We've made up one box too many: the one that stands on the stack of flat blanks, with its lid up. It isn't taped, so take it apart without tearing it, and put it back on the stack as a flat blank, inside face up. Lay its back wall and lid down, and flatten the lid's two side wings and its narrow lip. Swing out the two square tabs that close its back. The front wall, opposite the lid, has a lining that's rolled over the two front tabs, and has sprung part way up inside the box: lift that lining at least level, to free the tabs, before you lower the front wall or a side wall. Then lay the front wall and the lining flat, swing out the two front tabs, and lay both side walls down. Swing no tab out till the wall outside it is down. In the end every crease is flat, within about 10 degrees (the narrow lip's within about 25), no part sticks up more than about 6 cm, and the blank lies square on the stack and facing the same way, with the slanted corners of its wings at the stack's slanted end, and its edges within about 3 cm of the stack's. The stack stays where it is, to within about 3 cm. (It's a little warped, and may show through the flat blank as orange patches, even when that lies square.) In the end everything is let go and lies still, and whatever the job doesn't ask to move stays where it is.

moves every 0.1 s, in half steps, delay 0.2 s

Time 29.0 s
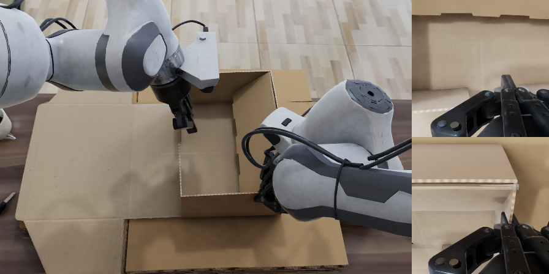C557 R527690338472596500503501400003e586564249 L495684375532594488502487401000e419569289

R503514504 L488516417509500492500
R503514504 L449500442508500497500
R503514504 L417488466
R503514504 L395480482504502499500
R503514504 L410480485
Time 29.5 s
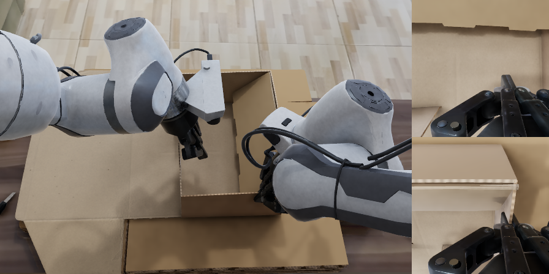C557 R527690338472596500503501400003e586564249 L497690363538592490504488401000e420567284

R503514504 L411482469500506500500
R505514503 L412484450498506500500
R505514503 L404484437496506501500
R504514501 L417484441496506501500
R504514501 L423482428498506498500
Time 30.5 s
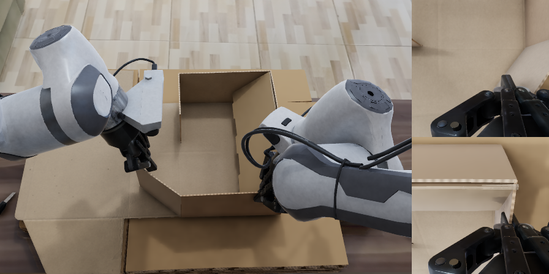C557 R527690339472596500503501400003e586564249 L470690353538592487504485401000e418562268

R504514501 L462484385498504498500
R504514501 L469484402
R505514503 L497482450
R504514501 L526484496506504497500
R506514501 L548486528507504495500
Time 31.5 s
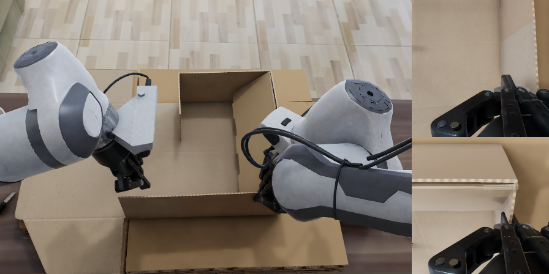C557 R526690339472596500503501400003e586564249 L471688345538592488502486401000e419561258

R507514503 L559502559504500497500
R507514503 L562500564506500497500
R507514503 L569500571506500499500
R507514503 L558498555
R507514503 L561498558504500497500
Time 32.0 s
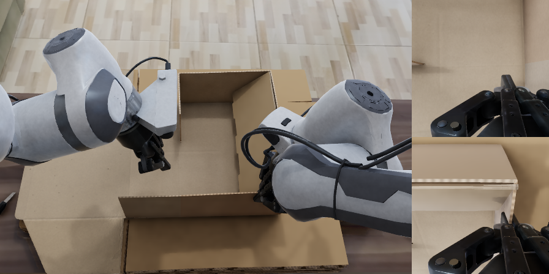C557 R526690339472596500503501400003e586564249 L481688356539592492503490401000e419562270

R507514503 L562498564506498497500
R507514503 L568496574508498497500
R507514503 L557496557505500495500
R507514503 L548496565505500495500
R507514503 L536496577506500497500
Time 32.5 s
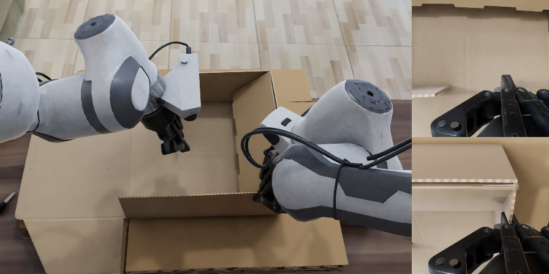C557 R526690339472596500503501400003e586564249 L491688368539592495504493400000e419566282

R507514503 L532496590506500497500
R507514503 L527496572
R507514503 L517496576506500497500
R507514503 L508496582506500497500
R507514503 L500492593508498497500
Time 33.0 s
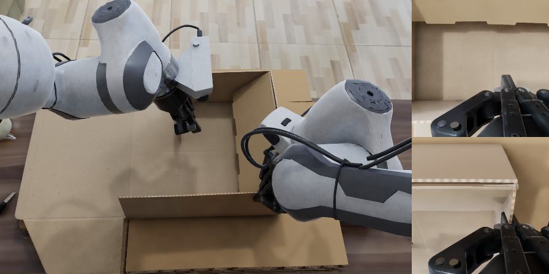C557 R526690339472596500503501400003e586564249 L496689380541591498504496400000e419570292

R507514503 L501490577
R507514503 L475492545
R507514503 L450492515501502496500
R507514503 L430488496501504494500
R507514503 L414484497501504492500
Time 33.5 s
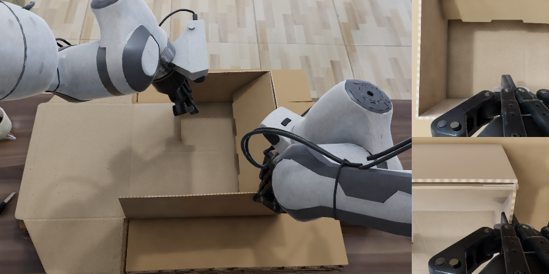C557 R526690339472596500503501400003e586564249 L493690393542591502506499400000e418575299

R507514503 L404484496501506492500
R506514501 L398484495499506494500
R506514501 L399486505499506494500
R506514501 L405486516499506494500
R506514501 L409488528499506494500
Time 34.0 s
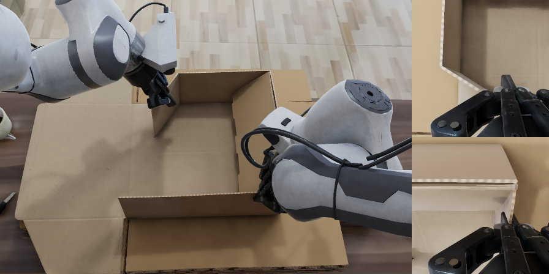C557 R526690339472596500503501400003e586564249 L479689399545589504507500400000e414574299

R506514501 L438488519499506494500
R506512499 L454488536499508492500
R504508499 L468488552498508490500
R504506497 L470488570498508488500
R504504497497502494524 L498488535499508482500
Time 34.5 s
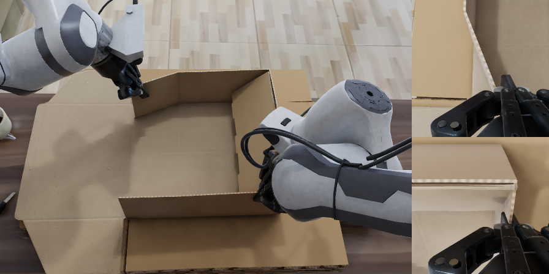C557 R526690339472596500503501400003e586564249 L464689405546589504508500400000e409575301

R504500497497502494524 L529490493500508476500
R504496497497500494521 L555490454501508471500
R506464499497500496512 L571490429503508469500
R508434501 L569488419503506471500
R513406504 L566492409503506473500
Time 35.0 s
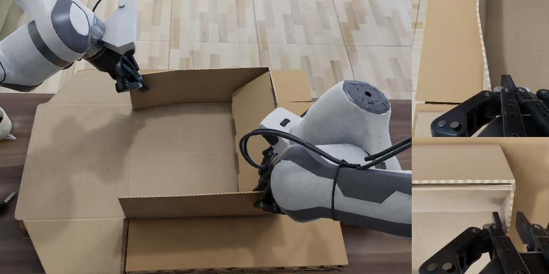C557 R526690338473596500502500400026e586564249 L466690409555584503507498400000e407578305

R517408505 L546490425505504481500
R525420528501506492508 L545486431507502483500
R533436551500512486508 L549486433509502480500
R536446569499514480506 L559488429510502478500
R541464584496516476500 L566504438510502476500
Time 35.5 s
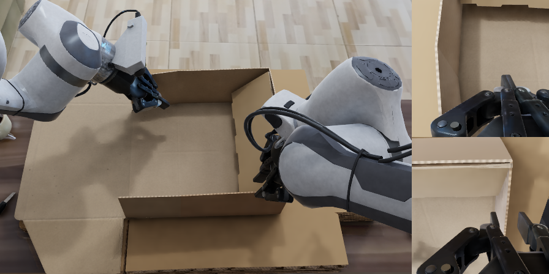C557 R526678341472596500500500400035e588565245 L480692397569573501506496400000e407578304

R545482596493518473500 L570516449508502476500
R548498599493518471500 L571524465508502476500
R548506603493518469500 L575534479508502474500
R548510603493518469500 L578540491509500472500
R548510599491518471500 L577538499509500472500
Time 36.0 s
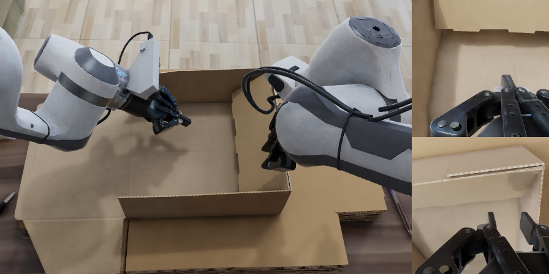C557 R530673354479598503489501401035e582563250 L492696388577563501505496400000e407579305

R542508578492514475500 L563522509508500476500
R538504568492512479500 L555514515508500478500
R534502557493510481500 L550506520509498480500
R531498551493510485500 L548502518509498482500
R530498546494508487500 L543498515509498484500
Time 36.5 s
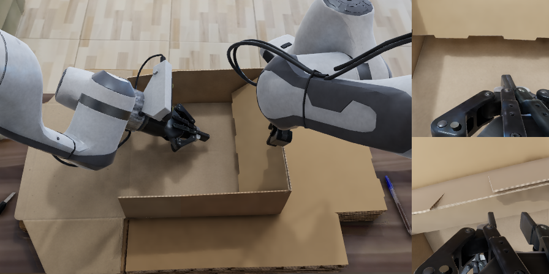C557 R534676369490599503480501402035e570561262 L503705385585553501504496400000e405588314

R527496538494508487500 L539496516510498486500
R524496532494508489500 L535492514510498488500
R521496527494506489500 L531490515508498490500
R521496525494506491500 L531490513508498490500
R520496523494506491500 L529488513508498490500
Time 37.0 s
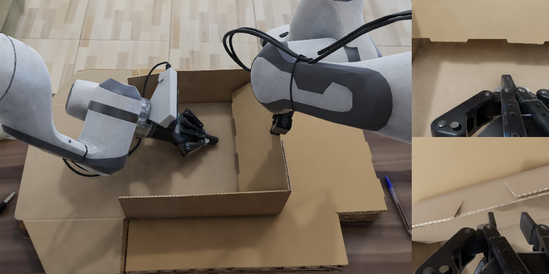C557 R537677375495600503476502403035e565561268 L508708385588547501504496400000e404594319

R520496523492506491500 L528490511509498492500
R517494517493504493500 L522490510509498492500
R514494512493504493500 L518490509509498494500
R512494508495502495500 L514490508508498497500
R511494504495502495500 L511490506508500497500
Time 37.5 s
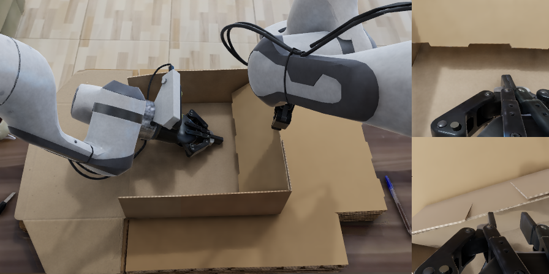C557 R538677379498600502474502403035e562561271 L511709386590544502504496400000e404597321

R511492504495502497500 L511490506508500497500
R511492504495502497500 L511490506508500497500
R511494504495502497500 L509490507506498499500
R507496503 L507490505
L503490506
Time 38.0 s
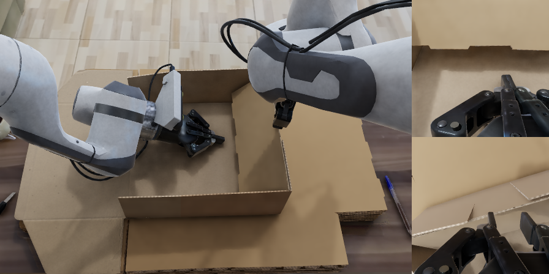C557 R539676379499600501473501404035e561562272 L512709386590543503504498400000e404597322

L501490504
L498492502
L496494501
L496496499
L498496498
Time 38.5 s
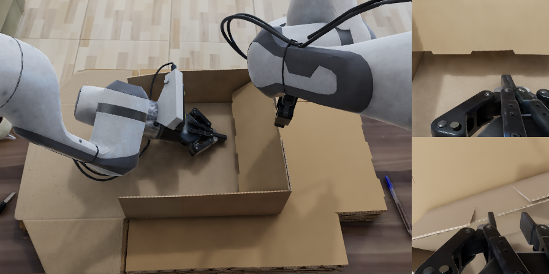C557 R540676380500600500473500404035e561562273 L513708387590543504505499400000e404598322

L498496498
R500512502 L518500501
R501526504 L539502505
R500540502 L552504505
R498552502 L558506506
R497544505 L556508507
R496532503 L552512509
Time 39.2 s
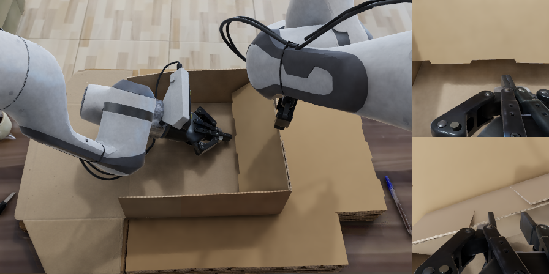C557 R540679379501600498472499404035e560562274 L518707387590543504504501400000e407598322

R498524500 L528494509
R500524500 L506476509
R500524500 L483456509495498497500
R498524500 L470438505
R498524500 L467422500
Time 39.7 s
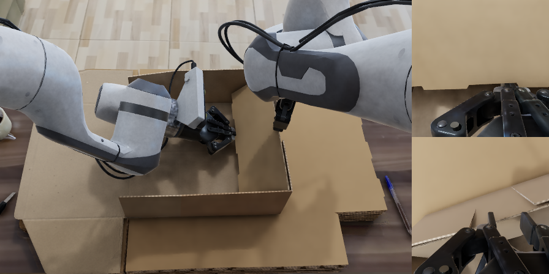C557 R540680380501600499472499404035e558562275 L523706388590543504504502400000e410598322

R498524500 L470410489493502497500
R498524498 L479402481493504497500
R496524499 L486398476493506497500
R493522497502494502500 L498398474494506499500
R491520497 L507400472494506499500
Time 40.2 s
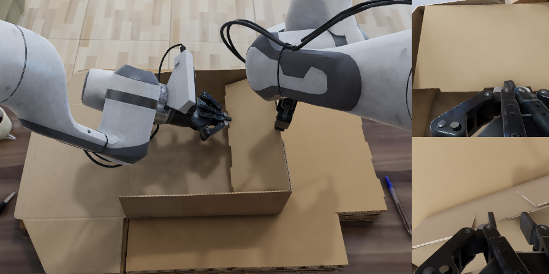C557 R541680380501600499471499404035e559562275 L518695391590543508507502400000e408591317

R491520495 L520404472494506499500
R491518495 L527408471492508499500
R491520493 L523432470491508497500
R490522492 L519456470491508497500
R486494492500492502465 L483470471492508499500
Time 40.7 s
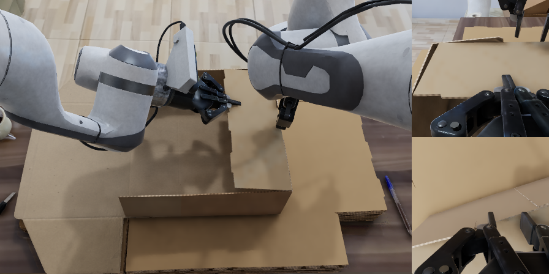C557 R542680381501600500472500404035e559562275 L519679392590543509508503400000e409582309

R483466495500486500465 L450476470492508499500
R481438497500480500469 L420472471492508499500
R487438498500482500479 L423478475492506501500
R473430497500482500488 L419482492492506512540
R456428491500480500500 L424484505491506520540
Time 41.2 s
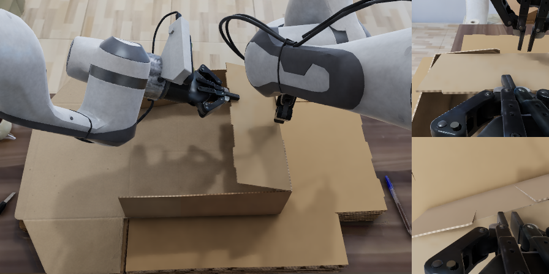C557 R538676381500600500478500403002e559562274 L514672391591541508507503400000e408578305

R439426488500478500500 L424482519490504526540
R450440490502480498500 L440482516492504522530
R444452491502480498500 L441484524492504522520
R437466491502480498500 L439490533490504524511
R425470491500478498500 L432494542491502528500
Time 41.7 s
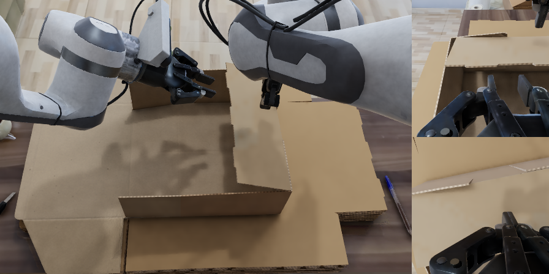C557 R529667381499600500486500401001e559562272 L503670396586551507507503400038e407575300

R440476492500482498500 L447496534490502522500
R434482495500482498500 L450502537490502522500
R431490500500480498500 L448510541490502524500
R423494499498480498500 L445516548490502526500
R431496502498482498500 L453516543489502520500
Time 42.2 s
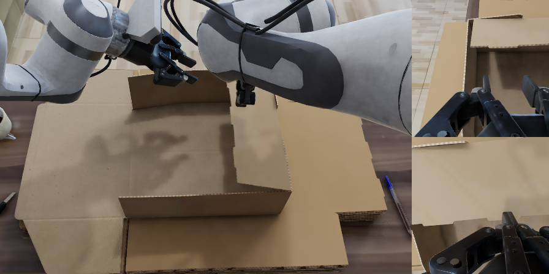C557 R516664379499600501497501400001e557562272 L492668405577563507507504400044e408574299

R456496504498488498500 L459522542487502518500
R481494505498492500500 L464526537487502517500
R497492507 L467530534489502516500
R501490504 L471528531488502514500
R503488504 L474528525488502512500
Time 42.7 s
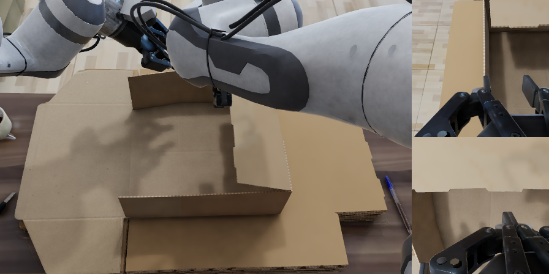C557 R506665378501600501504501400001e553563274 L485667413569572508507504400044e409576302

R503490504 L477526520488502510500
R503492504 L477526518490502510500
R502494502 L478526516490502510500
L478526514490500510500
L478526512488500510500
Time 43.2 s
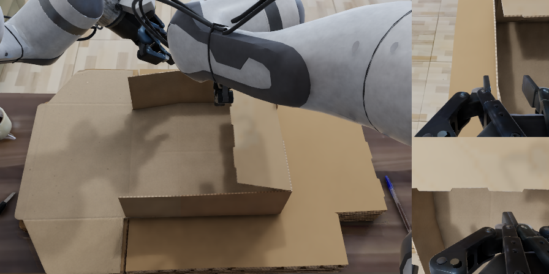C557 R506663379500600500505500400001e553563274 L482668417565576507506504400044e409578305

R496502499 L481526507487500508500
L484526503489502506500
L486526500489502506500
L486526498489502506500
L487526498489502506500
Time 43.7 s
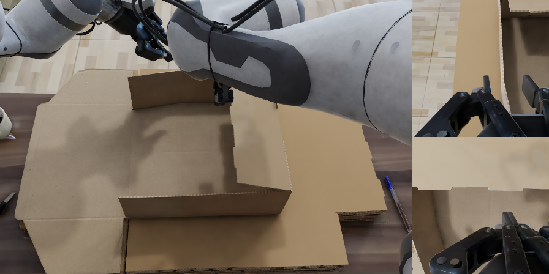C557 R506663379500600500506500400001e553563274 L480668420563577507506504400044e409579306

L487524498489502506500
L490520500492500503500
L494514501
L498508500
hold
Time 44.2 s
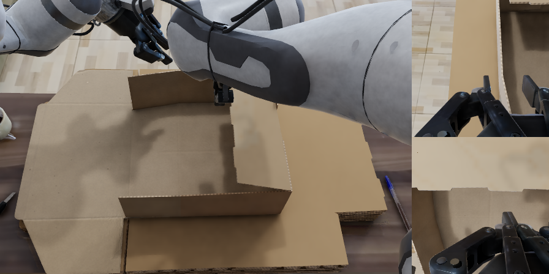C557 R506663379500600500506500400001e553563274 L479671419562579504506500400044e409580307

hold
L500496498
L500496498
L498498498
hold
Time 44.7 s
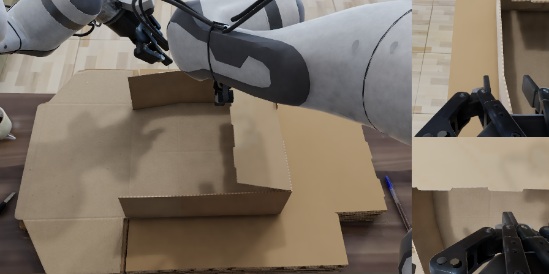C557 R506663379500600500506500400001e553563274 L479672420562579503506500400044e409582309

L510526498
L522554498
L526564498
L533582502502500500500
L536590506
L530580507
R498522498 L518556509
R493544495 L508530511506502501500
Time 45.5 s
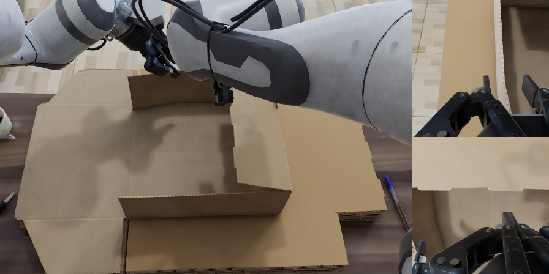C557 R506663379500600500506500400001e553563274 L484683418562579501505497400044e411585312

R495566495 L499510508508502501460
R497580492502502500500 L497502509508502501460
R505586491 L499502504508502501460
R508584490 L498502500508502501471
R537556494 L498504500508502501481
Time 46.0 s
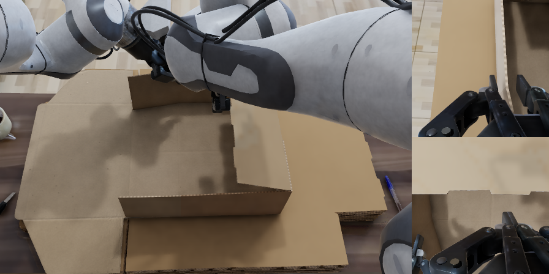C557 R505673379501600499505499400001e550564277 L486688418561579500505496400019e412588314

R566528495502500500500 L498508500508502501491
R591504498 L498510498506502501500
R585492497 L498510498506502501500
R590486493502496500500 L498510498506502501500
R595486488504494497500 L498510498506500501497
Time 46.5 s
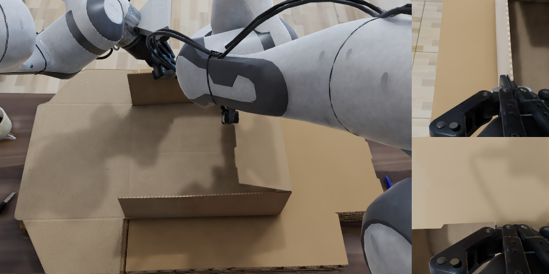C557 R513680380502600499502499400001e549565279 L486688418561579500505496400004e412588314

R607486484503494495500 L498510498506500501497
R592488480501494496500 L498510498506500501497
R594490480501494496500 L496508499
R596494479501492496500 L496508499
R606496480501492496500 L496508499
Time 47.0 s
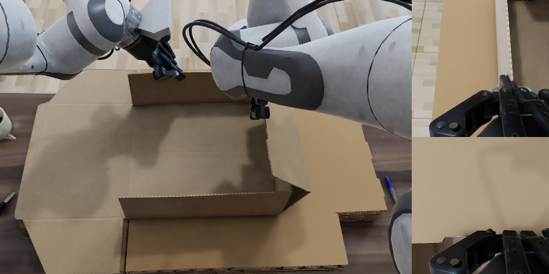C557 R529679382503600500501500400001e554563277 L486688418561579501505498400004e412588314

R592496480501492496500 L496508499
R592498480502494498500 L496508499
R592500482502492498500 L496508499
R601502483501492496500 L496508499
R586502483504492497500 L496508499
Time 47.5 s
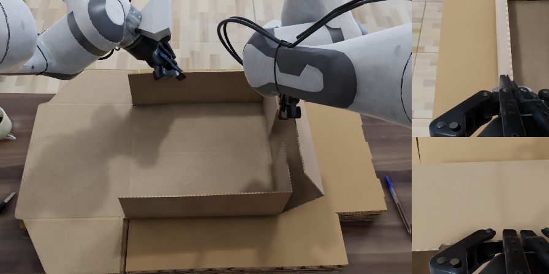C557 R545679382505600499501499400001e558563276 L486688418561579501505498400004e412588314

R585508485504492497500 L496508499
R587514485504492497500 L496508499
R595520486503492495500 L496508499
R581518488503494495500 L496508499
R577534489503494495500 L496508499
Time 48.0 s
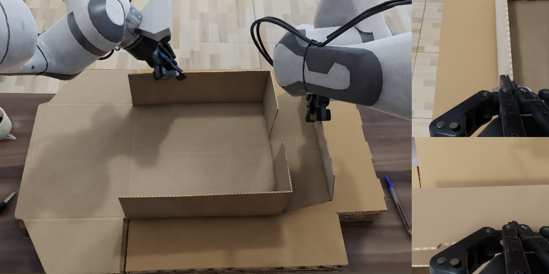C557 R559681382507600499501498400001e560563276 L486688418561579501505498400004e412587314

R574548491503492495500 L496508499
R580562494503492493500 L496508499
R568556494501492494500 L496508499
R566562495501494496500 L496508499
R564566497501494496500 L496508499
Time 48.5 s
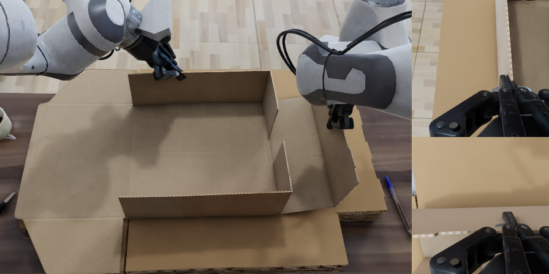C557 R572687382509600500502499400001e561563279 L486688418561579501505498400004e412587314

R566576497502494498500 L496508499
R556566494 L496508499
R548576494502496498500 L496508499
R537584494501496496500 L496508499
R533596492501494496500 L496508499
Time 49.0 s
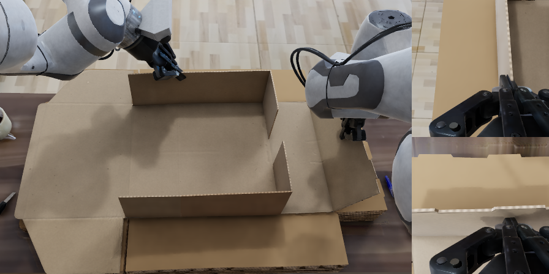C557 R583698382512599500502500400001e559567287 L486688418561579501505498400004e412587314

R525584492499494496500 L496508499
R516574489 L495508497
R508560490 L493508497
R488514492501496504500 L493508497
R470476491501496508500 L495508497
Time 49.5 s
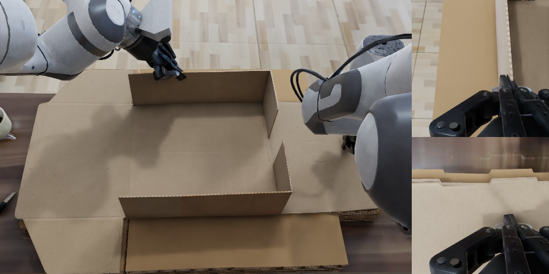C557 R588711382515599500502500400001e555571295 L486688418561579501504498400004e412587314

R454450490504496510500 L495508497
R451444488502496510500 L495508497
R438432482502496510500 L495508497
R429426478502498510500 L495508497
R420422473502498510500 L495508497
